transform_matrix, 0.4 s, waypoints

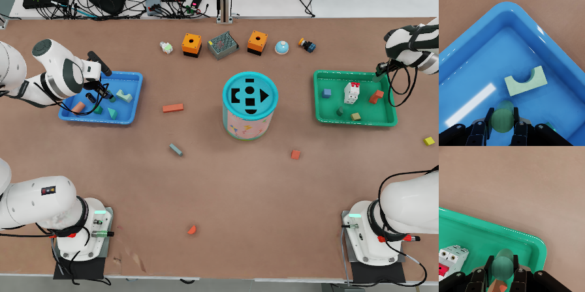R 588 -647 102, 21 5 -98, 24 -97 0, 30. L 516 515 51, 14 -15 -98, -73 -68 1, 30. Camera -98 3 1024, 36 2 -93, 1 -100 -2
right matrix: 0.949 0.239 0.205 0.588 0.234 -0.971 0.049 -0.647 0.211 0.002 -0.978 0.102; gripper: 0.030
left matrix: 0.669 -0.731 0.136 0.516 -0.714 -0.683 -0.155 0.515 0.206 0.006 -0.979 0.051; gripper: 0.030

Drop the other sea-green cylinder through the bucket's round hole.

right matrix: 0.949 0.239 0.205 0.588 0.235 -0.971 0.049 -0.647 0.210 0.002 -0.978 0.102; gripper: 0.000
left matrix: 0.671 -0.729 0.138 0.515 -0.713 -0.685 -0.150 0.517 0.203 0.002 -0.979 0.091; gripper: 0.000
